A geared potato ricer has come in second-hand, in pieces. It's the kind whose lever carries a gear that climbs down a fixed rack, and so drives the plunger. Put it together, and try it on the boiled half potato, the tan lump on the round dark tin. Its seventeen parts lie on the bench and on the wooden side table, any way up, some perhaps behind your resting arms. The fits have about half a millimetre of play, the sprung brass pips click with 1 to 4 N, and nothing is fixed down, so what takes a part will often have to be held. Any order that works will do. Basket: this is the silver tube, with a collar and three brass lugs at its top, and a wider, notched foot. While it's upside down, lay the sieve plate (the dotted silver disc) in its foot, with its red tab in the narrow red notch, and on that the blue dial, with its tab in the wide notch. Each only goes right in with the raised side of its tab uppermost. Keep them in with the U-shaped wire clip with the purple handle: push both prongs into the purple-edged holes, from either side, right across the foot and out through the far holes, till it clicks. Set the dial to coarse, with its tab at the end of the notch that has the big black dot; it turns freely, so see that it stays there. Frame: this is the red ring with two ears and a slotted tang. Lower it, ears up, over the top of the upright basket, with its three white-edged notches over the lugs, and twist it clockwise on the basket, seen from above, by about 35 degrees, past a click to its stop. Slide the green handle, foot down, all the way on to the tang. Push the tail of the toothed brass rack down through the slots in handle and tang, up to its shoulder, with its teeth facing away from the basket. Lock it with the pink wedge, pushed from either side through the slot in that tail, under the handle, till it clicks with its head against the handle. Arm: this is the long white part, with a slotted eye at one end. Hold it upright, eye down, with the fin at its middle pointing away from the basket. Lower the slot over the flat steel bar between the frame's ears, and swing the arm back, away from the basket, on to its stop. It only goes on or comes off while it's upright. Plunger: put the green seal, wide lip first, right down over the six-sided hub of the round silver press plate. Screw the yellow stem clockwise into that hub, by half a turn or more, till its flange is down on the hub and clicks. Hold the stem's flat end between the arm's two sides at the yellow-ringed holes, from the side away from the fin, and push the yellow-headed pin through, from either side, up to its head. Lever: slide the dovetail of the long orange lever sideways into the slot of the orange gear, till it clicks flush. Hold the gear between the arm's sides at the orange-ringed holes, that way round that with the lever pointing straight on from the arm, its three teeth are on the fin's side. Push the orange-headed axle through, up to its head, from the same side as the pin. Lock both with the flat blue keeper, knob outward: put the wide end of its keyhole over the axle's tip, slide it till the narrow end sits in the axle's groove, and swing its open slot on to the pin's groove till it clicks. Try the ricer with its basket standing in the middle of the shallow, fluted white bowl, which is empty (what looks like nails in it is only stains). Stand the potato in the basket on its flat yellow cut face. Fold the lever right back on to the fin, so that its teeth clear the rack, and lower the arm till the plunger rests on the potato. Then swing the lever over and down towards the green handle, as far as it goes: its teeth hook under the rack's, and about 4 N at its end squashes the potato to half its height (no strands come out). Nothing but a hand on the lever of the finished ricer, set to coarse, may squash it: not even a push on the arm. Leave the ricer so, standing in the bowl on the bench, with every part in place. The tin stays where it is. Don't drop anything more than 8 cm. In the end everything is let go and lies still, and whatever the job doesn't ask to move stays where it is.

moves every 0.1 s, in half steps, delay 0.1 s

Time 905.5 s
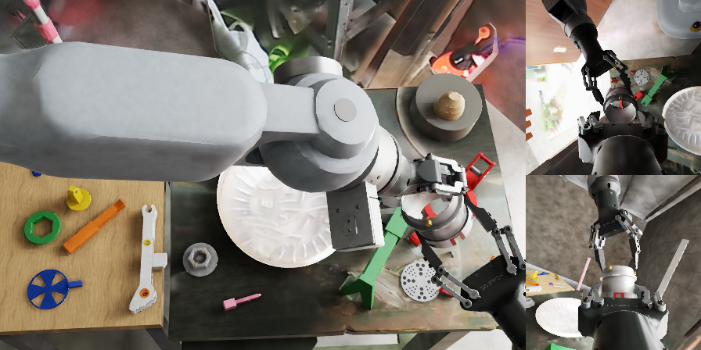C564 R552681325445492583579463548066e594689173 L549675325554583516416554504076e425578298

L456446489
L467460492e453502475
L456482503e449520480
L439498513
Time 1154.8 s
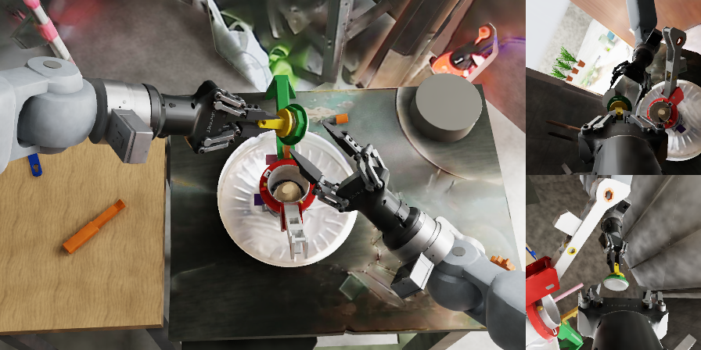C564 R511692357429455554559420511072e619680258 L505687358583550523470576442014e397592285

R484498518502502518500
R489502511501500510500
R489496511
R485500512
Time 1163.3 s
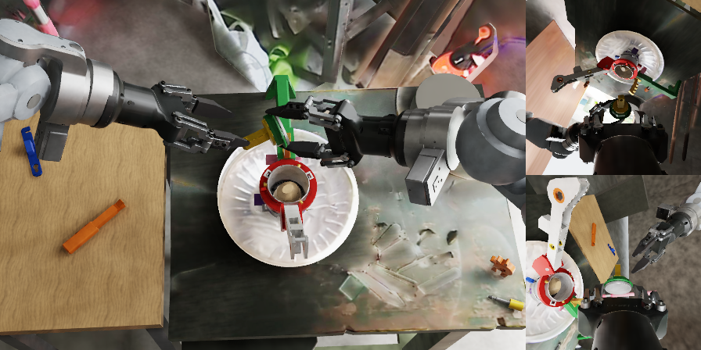C564 R502691358417546531464413533058e627660271 L492685354581558511465533588060e394588280

R487490493519486470490
R487492495519484470490
R487494491518484468490
R487494493516482468490
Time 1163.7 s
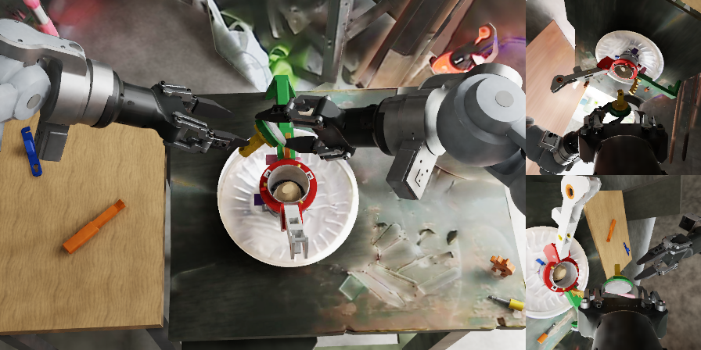C564 R500691357426561530441421517058e624654278 L492685354581558511465533588060e394588280

R487492493517480470490e472478537
R492494497510488483490e480492522
R496494500
hold
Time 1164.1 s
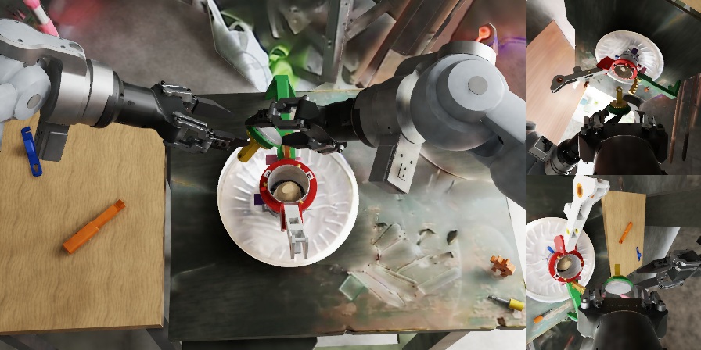C564 R498690356432568528430428506058e621651283 L492685354581558511465533588060e394589281

hold
L510512501500500496500
L520522502499500492500
L516524500499500494500
L514516502500500496500
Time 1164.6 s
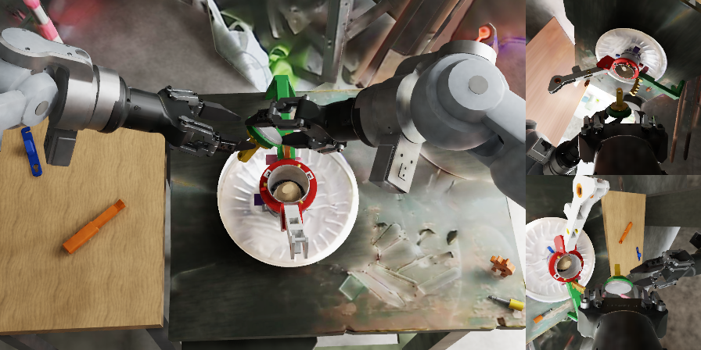C564 R498690356432568528430428506058e621651283 L495688354583555511466534588060e395591283

L515512504
L514510502500498498500
L508506501
L508504497
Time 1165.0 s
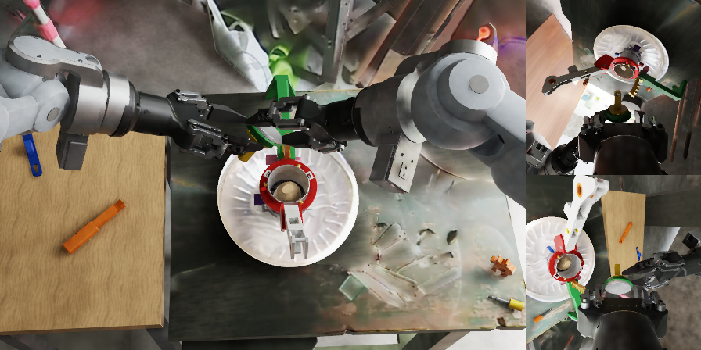C564 R499690356432568528430428506058e621651283 L497690355583554512466534587060e397592285

L510506499
L512506499
L510506499
L508504501
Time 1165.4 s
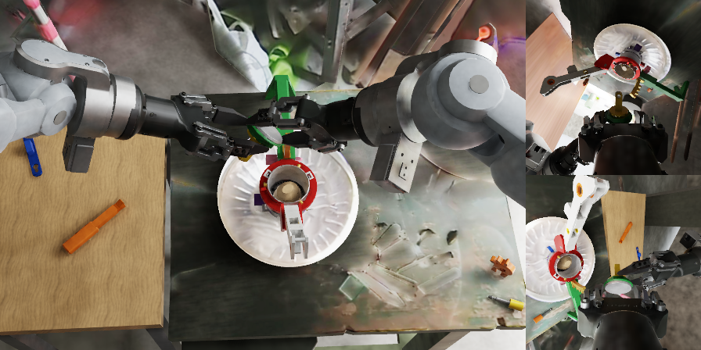C564 R499690356432568528430428506058e621651283 L499691355584554511466535587060e397593286

L506502501
L504500502
L502500500
L500500500500500498460
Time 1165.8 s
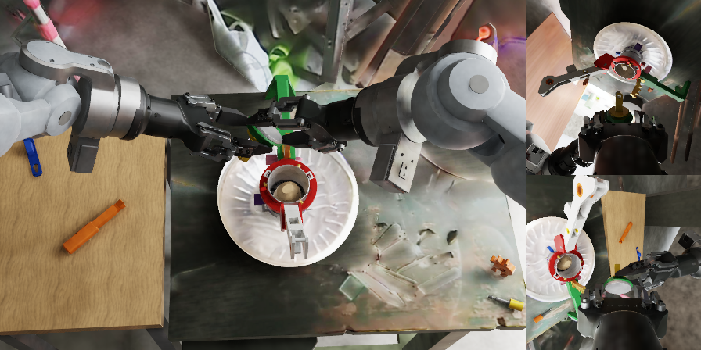C564 R499690356432568528430428506058e621651283 L500692355584554511466535587060e398593287

L500500498500500498460
L500500500500500500460
L498500500500500500460
L498500500500500500460
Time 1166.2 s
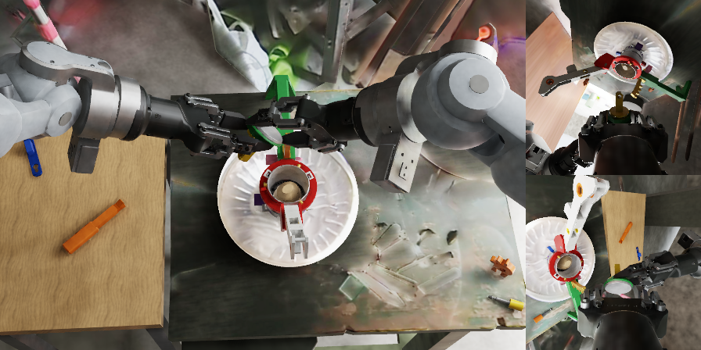C564 R499690356432568528430428506058e621651283 L500692355584553511466535588044e398593287

L498500500500500500460
hold
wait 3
R500500500500500500514
R500500500500500500511
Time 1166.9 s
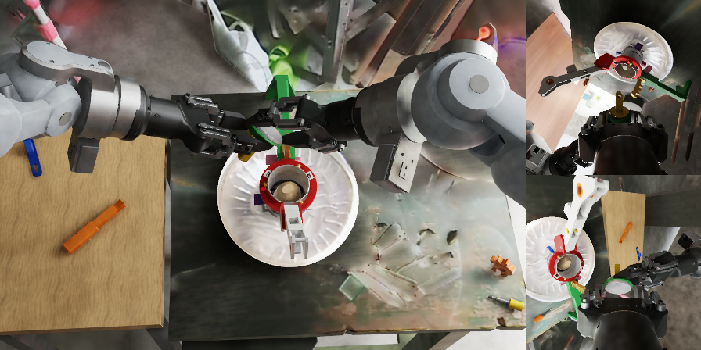C564 R499690356432568528431428506058e621651283 L500692355584553511467535588044e398593287

R500500500500500500509
hold
hold
hold
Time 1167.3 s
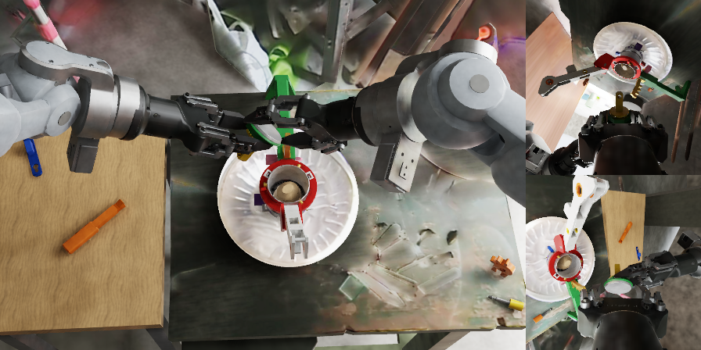C564 R499690356432568528431428506067e622650282 L500692355584553511466535588044e398593287

hold
R513488494
R527474487
R544460483498504500500
R554456476496506500500
R538470483
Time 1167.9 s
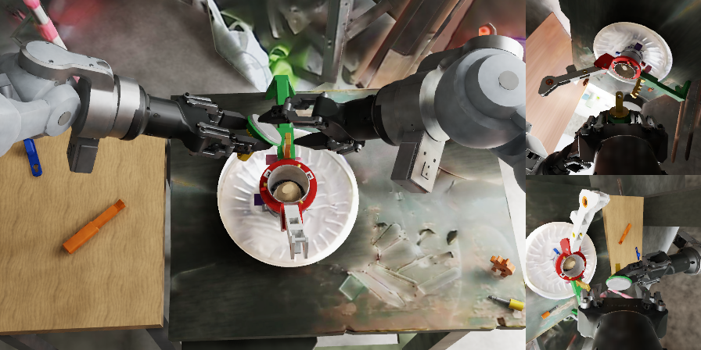C564 R506684353433569528431428510067e626648279 L500692355584553511466535588044e398593287

R536490484488512503493
R541506475476522505493
R559514473474528505490 L507504495493492489490
R559516469475526507493e532514450 L513506492485486478490
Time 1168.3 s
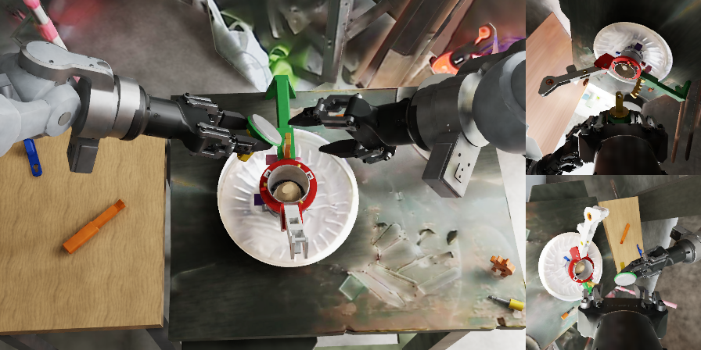C564 R515683349434570528436428528060e633647272 L501691355585551512466537586044e397595287

R563522467475526507492e534516446 L513514488483486476490
R563522467475526507494 L515508492485486476490
R541516475484516502500 L509504495490490483490
R542518477486516502494 L509506493490492483490
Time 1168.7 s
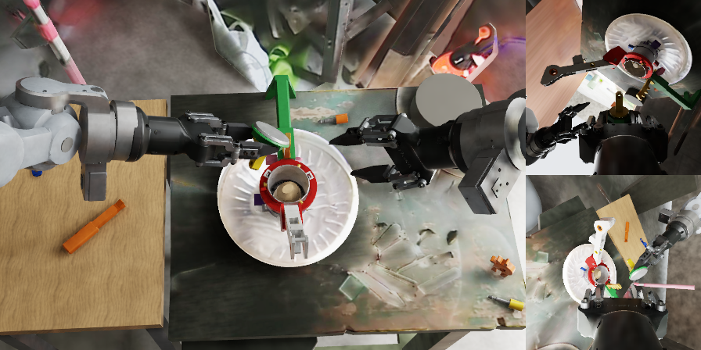C564 R527687344436572527445432549052e639648262 L503694353591539516465552578044e395602287

R551520470481520506495 L513502494488490479490
R550522476484518504500 L507510495488492483490
R548522476486518504495 L508506497488494483490
R551524470483520506495 L510504499488492481490
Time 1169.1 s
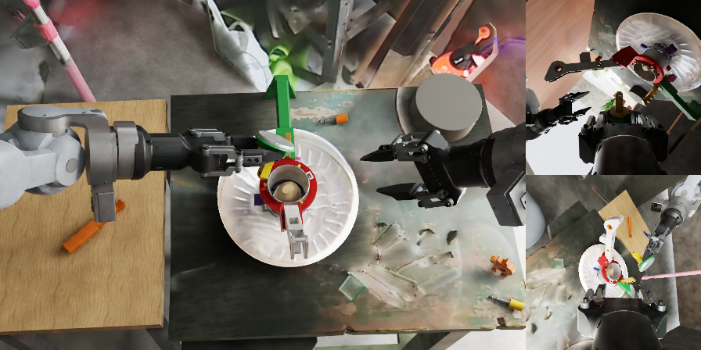C564 R535691339437572527455437563047e644647253 L505694352595527518468563571044e394608288

R553526474482518504500 L508508497490492483490
R551526474484518504495e517498452 L508506497490494483490
R555528471482520504500e518496446 L510504497488494479490
R553528472482518504500 L510506497488494481490
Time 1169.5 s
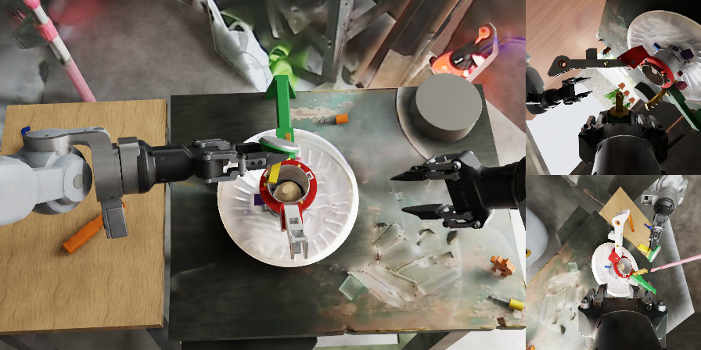C564 R547696333438574527466444576041e648645243 L507695351597516521475573563044e395614289

R553528474484520504494 L509508495488494483490
R557532471482522504495 L510506497488496481490
R555532469482518502500 L510508497488496481490
R553532472484518504495 L510508497488496481490
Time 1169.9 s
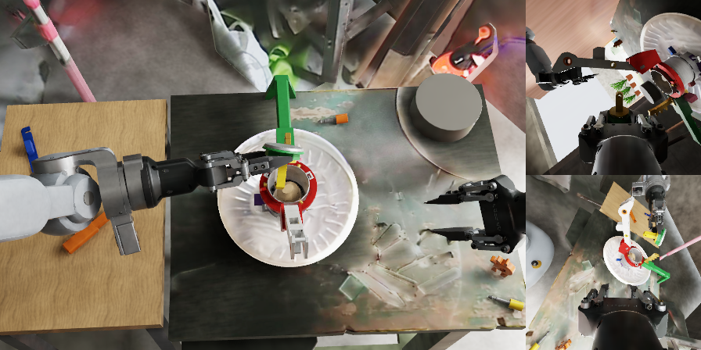C564 R557701328439575526478453586036e651641233 L509696350597505523483582555044e396621291

R557536473484522504495 L512506497488496479490
R557538473484520502500 L510508497488498481490
R555538471482520504500 L509510491488498483490
R557542469480522504500 L509512487488498481490
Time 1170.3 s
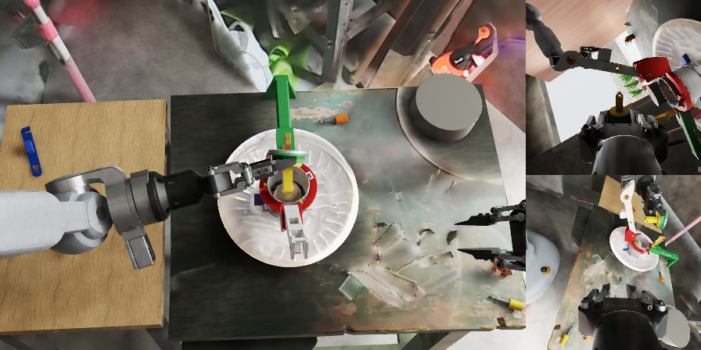C564 R567707323440576527493462592032e653636225 L510697348596493526494588547044e398628292

R555542471482520502500 L510512485488500483490
R553540472482522504500 L508516481493500491490
R557542471482524504500 L503514475
R553542472484520502500 L503512473
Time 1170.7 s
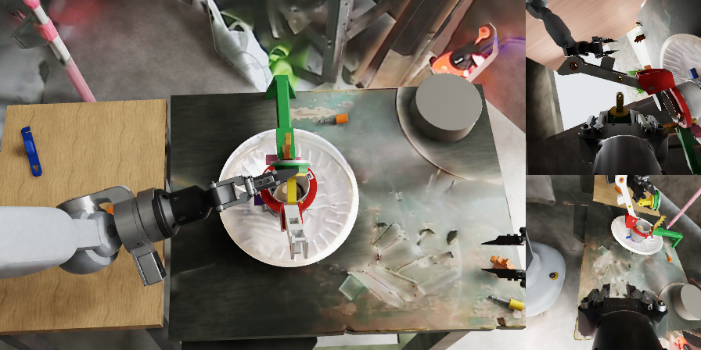C564 R578714318442577527508473596032e654631219 L512700344595487527500591542044e399633293

R551542472482520502500 L502506484
R553544472480524504500 L501502494e493508491
R548538476484520504500 Le493508493
R544536477484520504500
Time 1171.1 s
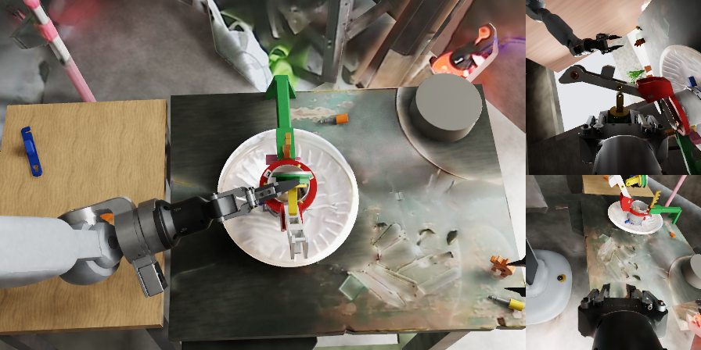C564 R588721313443578526523484596032e654627215 L512701342596487527501591542044e399634292

R538534480484520504500
R538536480486518502500
R524524485490512501500
R520520486490510501500
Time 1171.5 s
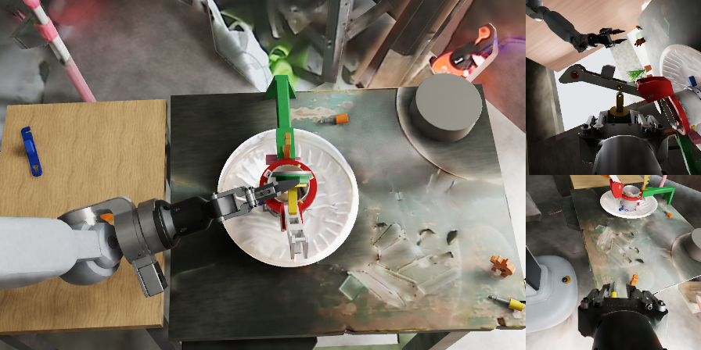C564 R594727310445579526534493594032e654626214 L512701342596487527501591542044e398635292

R519518488492510501500
R519520488492510501500
R515516490492510501500
R511514491494508501500
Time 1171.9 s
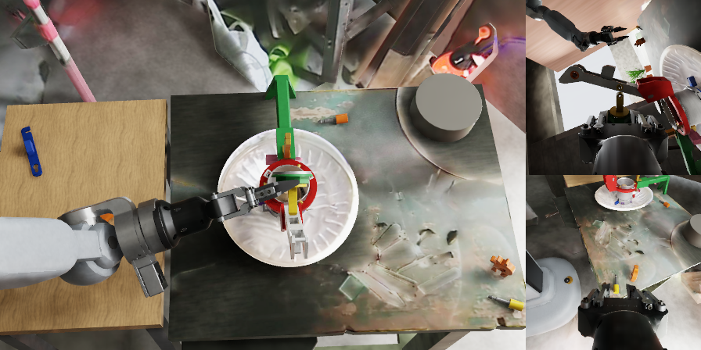C564 R597729309445580526540498591032e654625213 L512701342596487527501591542044e398635292

R511512491496506500500
R511512491494506501500
R509510493494506501500
R509510493496504502500
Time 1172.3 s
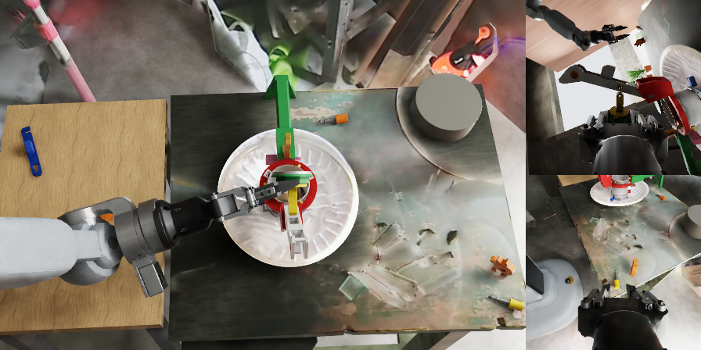C564 R599731308446580526544500590032e654625213 L512701342596487527501591542044e398635292

R505510491
R503508494
R500504496
hold
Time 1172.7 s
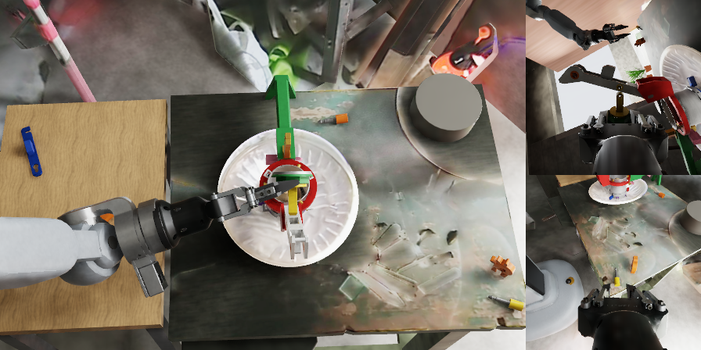C564 R599732307446580526545501589032e654626214 L512701342596487527501591542044e398635292

R498502496
R498502496
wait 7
R495516505500494502500
R489528507500490502500
R489526507500492502500
R491518507500494502500
R493516507
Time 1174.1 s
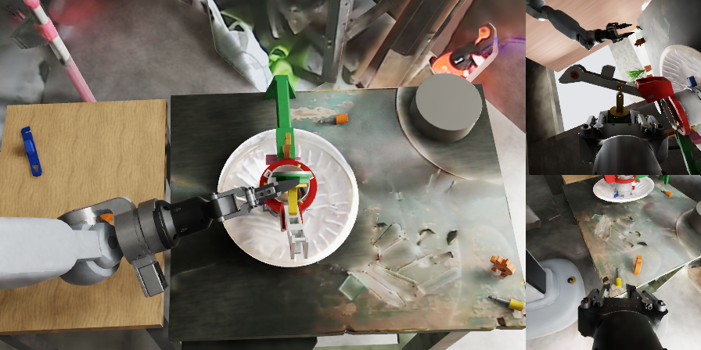C564 R597736308443579523540502592032e654630216 L512701342596487527501591542044e398635292

R491516507500496502500
R495510505
R496508502
R496508502
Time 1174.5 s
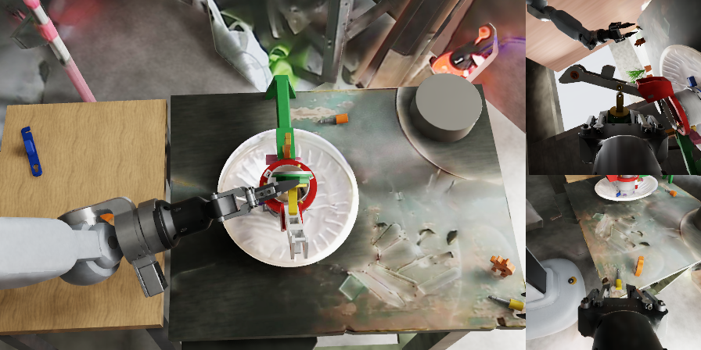C564 R595738309442579522538503592032e654632218 L512701342596487527501591542044e398635292

R495510505
R496510504
R496508502
R498508502
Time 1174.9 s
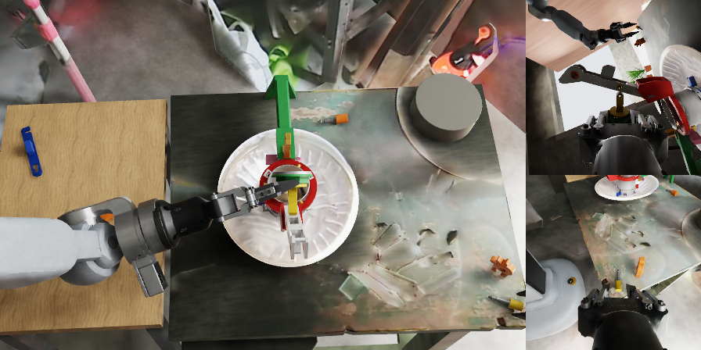C564 R594740310442578522538502592032e654634219 L512701342596487527501591542044e398635292

R498506502
hold
R502502500502500500469
R504502500502500500469
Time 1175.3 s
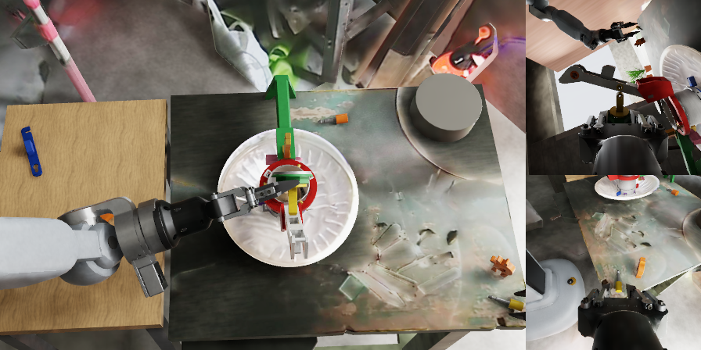C564 R594741310442578522538502592021e654634219 L512701342596487527501591542044e398635292

R504502498500500500479
R502500500500500500489
R502500500500500500489
R502500500500500500489
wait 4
R500478500
R498456500
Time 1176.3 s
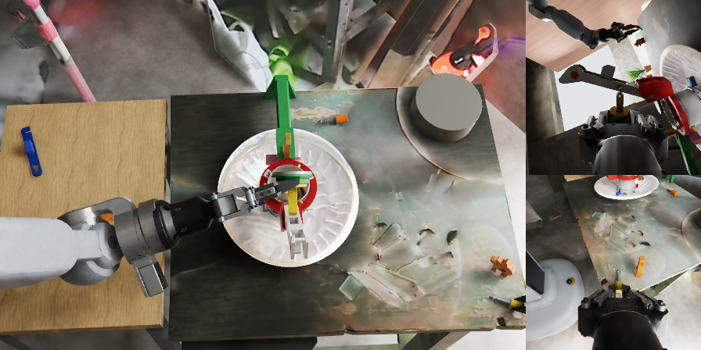C564 R594740309442578522538502592012e654633218 L512701342596487527501591542044e398635292

R475430511502494500490
R450418520506488501490
R423418529508482503490
R411426530508482503490
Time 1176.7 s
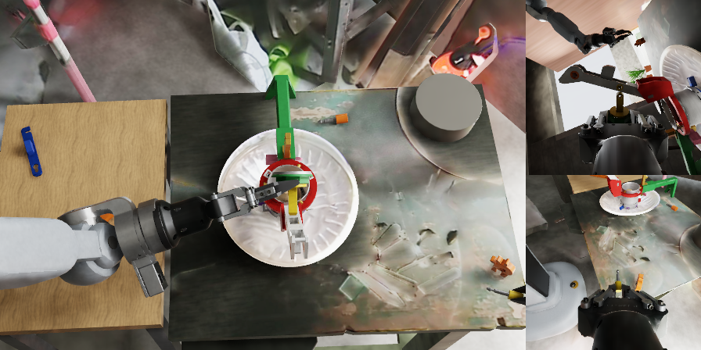C564 R587726311440578519532501595012e654632219 L512701342596487527501591542044e398635292

R411440532509484505490
R425454527508486503490
R432462524506488501490
R455472515504492502490
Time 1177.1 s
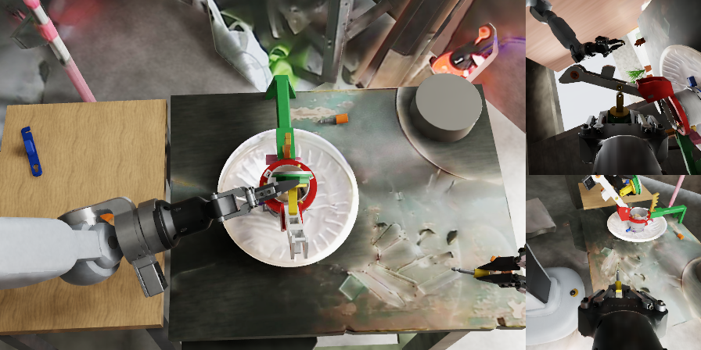C564 R571717316437576516523498597012e653637224 L512701342596487527501591542044e398635292

R454474517506492503490e492532519
R444474521506492501490e489540527
R426466523506490503490
R451476514504492504490
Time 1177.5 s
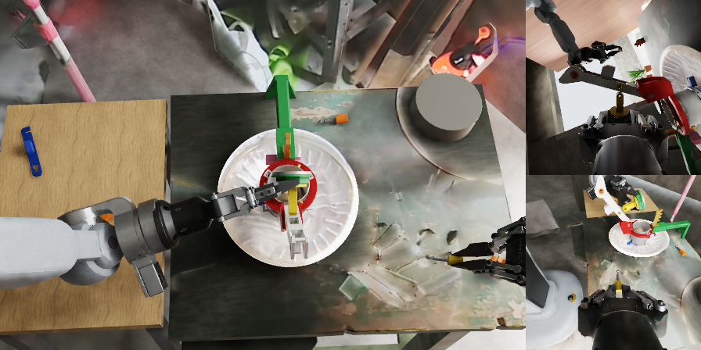C564 R561713319435575515518495598012e651643229 L512701342596487527501591542044e398635292

R454478517504492504490
R442480521504490502490
R426476525506488503490
R453484515504492502490
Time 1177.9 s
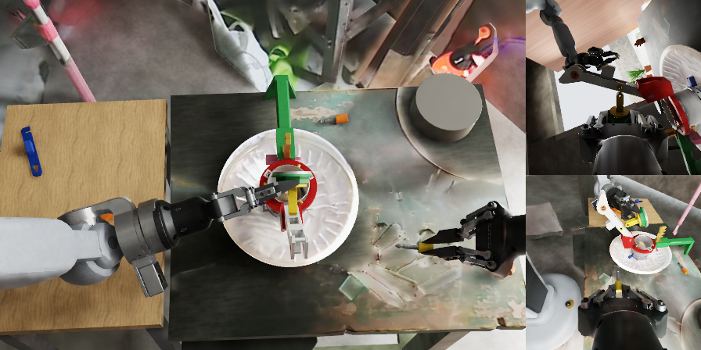C564 R550709323433573513511492599012e648648237 L512701342596487527501591542044e398635292

R455490515504492502490
R442492521506490501490
R424490523506488503490
R453492515504492504490
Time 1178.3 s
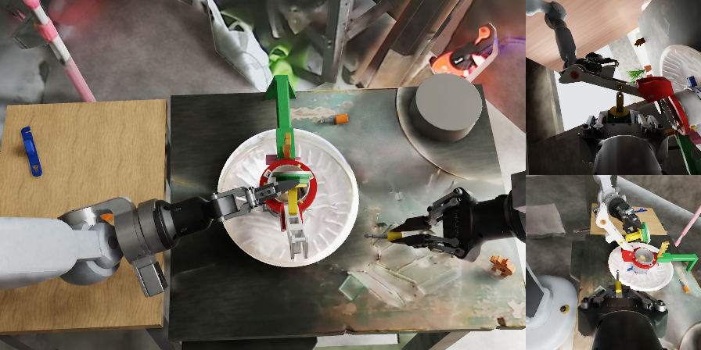C564 R539707326431571511504489599012e645653245 L512701342596487527501591542044e398635292

R461496513504494504490
R459500513504492502490
R451500512504490502490
R463498512504494502490
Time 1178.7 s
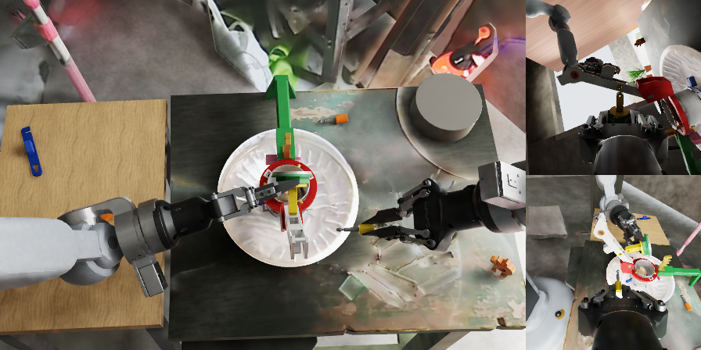C564 R531707328429570509499487599012e641657251 L512701342596487527501591542044e398635292

R471498509504496502490e482520518
R477498507e485516512
R478498503
R484498504
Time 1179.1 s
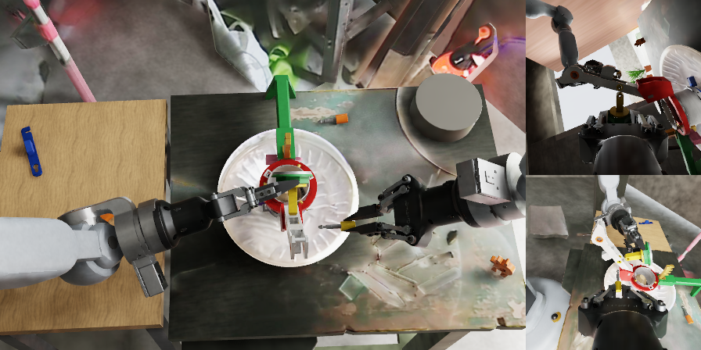C564 R526707329429569509497485599012e638660254 L512701342596487527501591542044e398635292

R486498502
R486498502
R484498500
R484498500
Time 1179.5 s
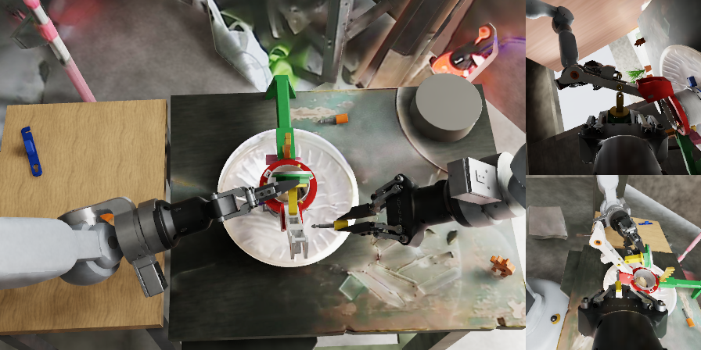C564 R524707329429569509498485599012e637660255 L512701342596487527501591542044e398635292

R490498501
R496498502
R498498502
hold
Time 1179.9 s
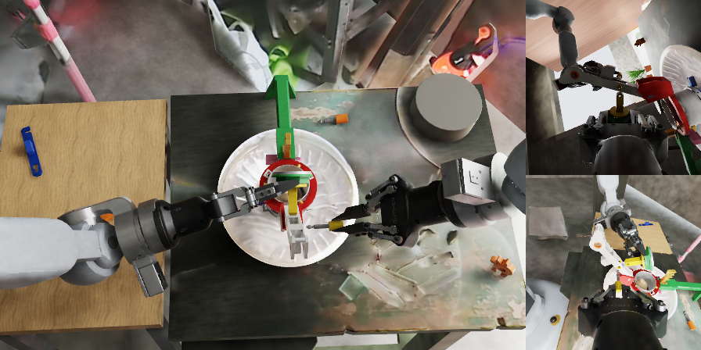C564 R523707329429569509498485599012e636661256 L512701342596487527501591542044e398635291

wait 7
L500500498500496498490
L502502496500494498490
L499504492
L497502494
L498502496
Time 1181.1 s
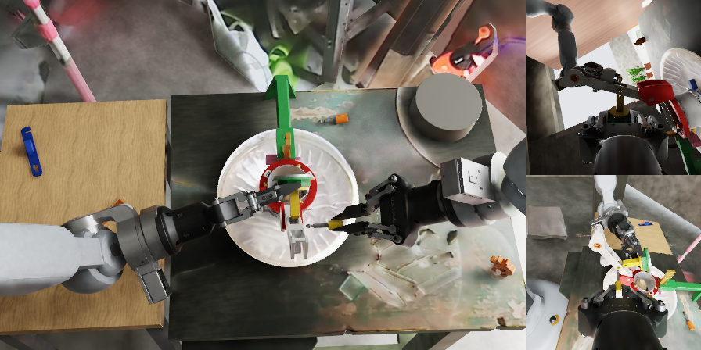C564 R523707329429569509498485599012e636661256 L512701341595486529500591542044e398635291

L500502496
L497504494
L497504494
L498504496
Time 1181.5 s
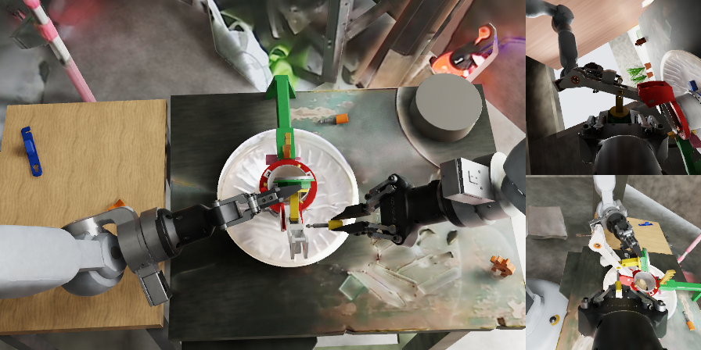C564 R523707329429569509498485599012e636661256 L512701340595486529500591542045e398636291

hold
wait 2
L498502496
L499504492502498498490
L499504490
